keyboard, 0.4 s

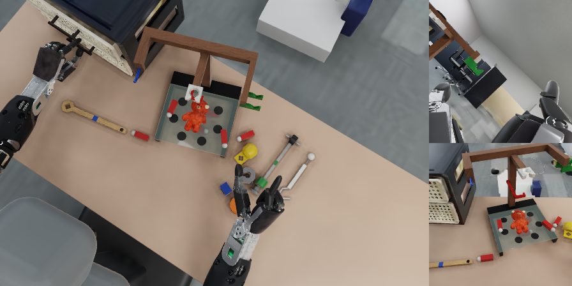R 111 856 135, 5 -35 93, 61 -73 -31, 104, tips 23 -34 158, 11 101 145, -2 34 79, -16 33 80, -26 24 71. L -366 1027 524, 55 18 81, 10 -98 15, 32, tips -23 19 162, -10 61 148, 2 34 81, 17 32 80, 27 23 72. Camera 1097, 1 97 23, 100 -1 0

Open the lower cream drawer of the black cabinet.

L> d1 x32 thumb -1 16 -5 index 0 -12 -4
